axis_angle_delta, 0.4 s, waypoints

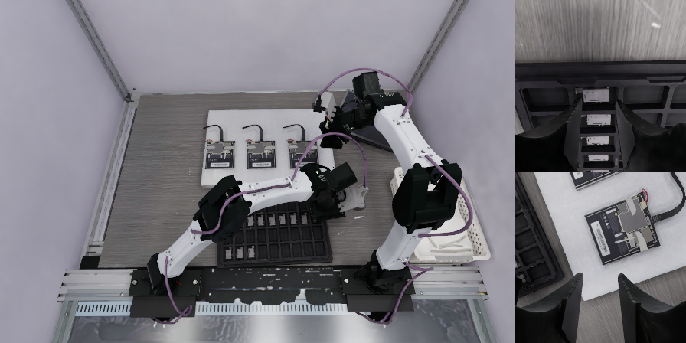R 383 -169 189, 23 66 -72, 94 -35 -2, 32. L 199 -158 38, 2 -35 -94, -100 -5 -1, 33. Camera -168 15 963, 50 2 -87, 0 -100 -2

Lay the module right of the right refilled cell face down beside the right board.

right position: 0.0 0.0 0.0; gripper: 3.2
left position: 0.0 0.2 -1.8; rotation: 0.85 0.46 -0.24 1.8; gripper: 3.2
